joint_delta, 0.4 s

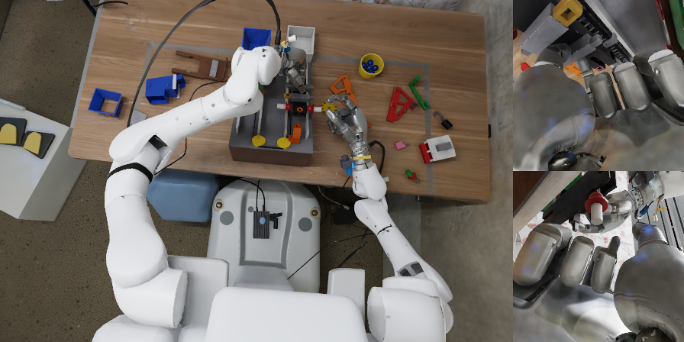R joints -66 -36 -29 -88 47 47 15, 465 -127 231, 14 90 41, -97 5 22, 22, tips -59 -145 235, -57 -175 235, -29 -143 139, -8 -144 134, 11 -149 126. L joints 2 30 61 -109 24 52 -54, 539 -53 186, -34 -23 -91, 93 5 -36, 12, tips -60 156 217, -60 177 219, -33 153 124, -12 156 120, 8 161 112. Camera 107 43 1037, 20 2 -98, 8 -100 0

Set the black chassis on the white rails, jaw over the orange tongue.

R436452520361454462409503t500499500i500501500 L526507500488501498516488t500500500i500500500r500500500
